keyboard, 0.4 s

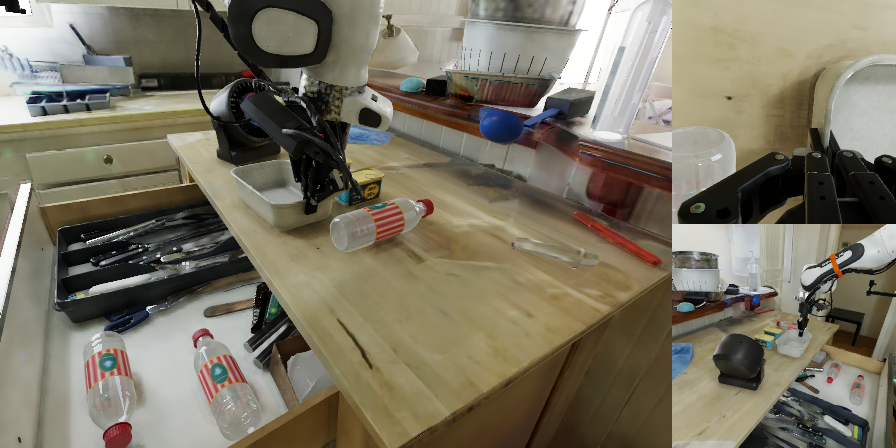R -32 270 565, -15 97 18, -59 -23 77, 6. Camera 312, 2 47 88, 100 -4 0

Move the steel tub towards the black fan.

> d1 x6
